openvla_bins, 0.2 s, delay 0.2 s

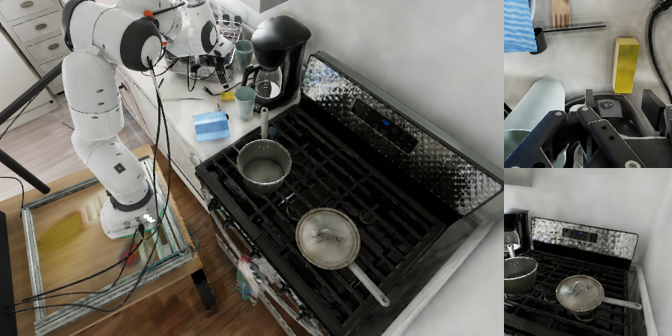R -117 -370 1256, 20 52 83, -18 -81 55, 51. Camera 976, 0 -54 -84

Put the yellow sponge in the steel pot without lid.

126 128 133 128 130 126 150
